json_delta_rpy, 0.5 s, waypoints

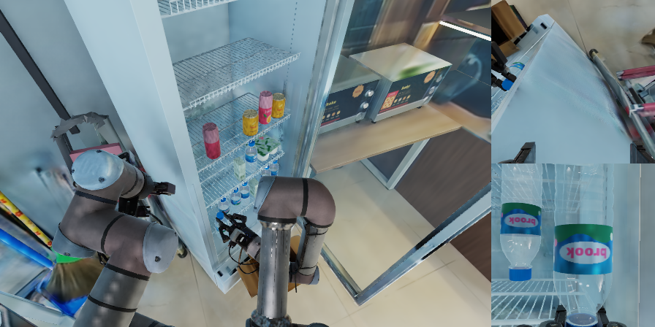R 444 90 792, 68 73 0, -73 68 0, 30. L 373 268 1071, 48 1 -88, 2 100 2, 87. Camera -71 -9 1666, 68 -1 -73, -2 -100 -1

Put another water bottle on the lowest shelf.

{"right": {"position": {"x": 61.2, "y": 56.2, "z": -9.2}, "rotation": {"roll": -0.1, "pitch": 0.1, "yaw": 2.0}, "grip": 0.00}}
